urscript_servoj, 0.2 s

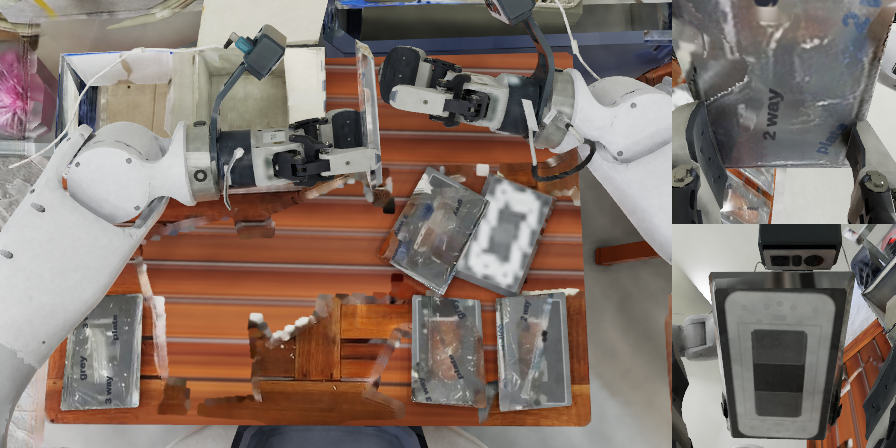R joints -41 -61 18 -56 44 -52 49, 477 6 258, 5 99 15, 57 10 -82, 104. L joints 72 -67 -55 -74 -10 -41 -47, 424 16 225, 17 -99 0, -55 -9 83, 72. Camera 166 31 988, 23 2 -97, 7 -100 0
servoj([-0.7165, -1.0562, 0.3148, -0.9702, 0.7687, -0.9097, 0.8616]) # right
rq_move(45) # right
servoj([1.2577, -1.1608, -0.9669, -1.2922, -0.1667, -0.7213, -0.8266]) # left
rq_move(109) # left

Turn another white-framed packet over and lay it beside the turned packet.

servoj([-0.7473, -0.9662, 0.3668, -1.0634, 0.7000, -0.8295, 0.8341]) # right
rq_move(58) # right
servoj([1.3160, -1.0909, -0.9823, -1.3925, -0.1425, -0.6435, -0.8057]) # left
rq_move(190) # left
